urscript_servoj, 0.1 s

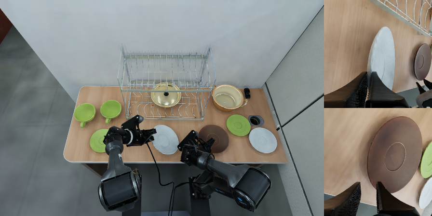R joints 43 65 -15 -41 60 33, 149 -182 51, 34 -46 -82, 52 -63 57, 23. L joints 18 67 -24 -47 59 32, 191 74 92, 27 -58 -76, 17 -75 64, 7. Camera -141 29 936, 51 -1 -86, 1 -100 1
servoj([0.7456, 1.1296, -0.2551, -0.7161, 1.0407, 0.5749]) # right
rq_move(197) # right
servoj([0.3167, 1.1772, -0.4270, -0.8178, 1.0273, 0.5559]) # left
rq_move(236) # left

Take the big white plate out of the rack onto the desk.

rq_move(195) # right
servoj([0.3206, 1.2002, -0.4113, -0.8372, 0.9990, 0.5912]) # left
rq_move(255) # left
